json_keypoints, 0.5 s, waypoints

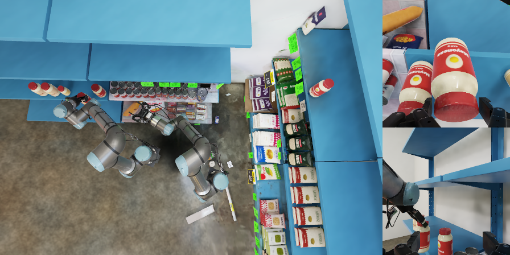R 273 464 275, 22 97 0, 97 -22 0, 88. L 238 890 169, 57 23 -79, -38 92 -2, 69. Camera -18 -3 1656, 21 2 -98, 33 -94 5
{"right": {"points": [245.9, 347.1, 275.2, 220.3, 476.1, 275.2, 325.2, 452.0, 274.8]}, "left": {"points": [168.6, 862.8, 263.1, 220.4, 931.0, 167.9, 254.7, 848.6, 169.4]}}

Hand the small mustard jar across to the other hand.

{"right": {"points": [245.9, 347.1, 275.2, 220.3, 476.1, 275.1, 325.2, 452.0, 274.7]}, "left": {"points": [158.4, 874.9, 250.4, 223.0, 924.4, 158.8, 239.7, 877.9, 158.8]}}
